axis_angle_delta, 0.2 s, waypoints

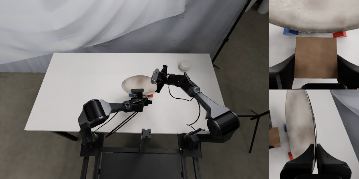R 335 -81 237, 50 52 -69, 86 -30 40, 4. L 255 5 75, 50 -5 -86, -2 -100 5, 59. Camera -151 15 994, 47 2 -88, 1 -100 -2

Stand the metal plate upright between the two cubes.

right position: -0.1 -0.1 -0.3; rotation: -0.91 0.03 0.41 1.1; gripper: 0.0
left position: -0.5 -0.9 -2.0; rotation: 0.97 -0.21 0.12 2.9; gripper: 4.1
